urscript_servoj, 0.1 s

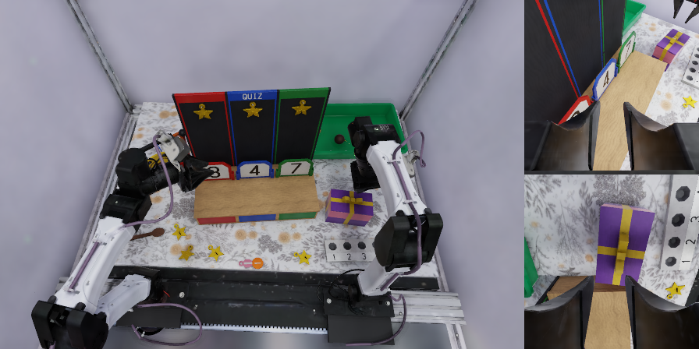R joints 6 97 93 -86 23 95, 307 -303 191, 5 -39 -92, -100 -3 -5, 37. L joints -10 56 48 -5 45 7, 285 142 295, 57 -81 -16, -81 -58 3, 28. Camera -148 -20 999, 51 1 -86, 4 -100 1
servoj([0.1067, 1.7000, 1.6307, -1.5047, 0.4003, 1.6637]) # right
rq_move(144) # right
servoj([-0.1735, 0.9708, 0.8401, -0.0903, 0.7777, 0.1165]) # left
rq_move(171) # left

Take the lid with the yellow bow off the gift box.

servoj([0.0867, 1.7057, 1.5348, -1.4886, 0.3747, 1.7660]) # right
rq_move(141) # right
servoj([-0.0911, 0.8450, 0.9223, -0.4924, 0.4813, 0.0829]) # left
rq_move(170) # left
